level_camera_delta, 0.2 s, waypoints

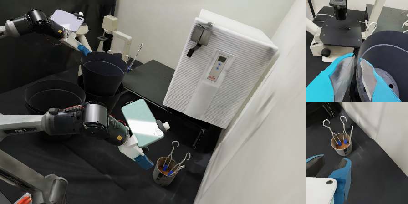R 136 539 463, 66 68 33, 43 2 -90, 41. L -202 465 995, 48 51 71, 87 -16 -46, 2. Camera 775, 16 55 82, 96 -28 0

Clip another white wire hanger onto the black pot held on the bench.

R500501500500500500501 L501556497503500497498
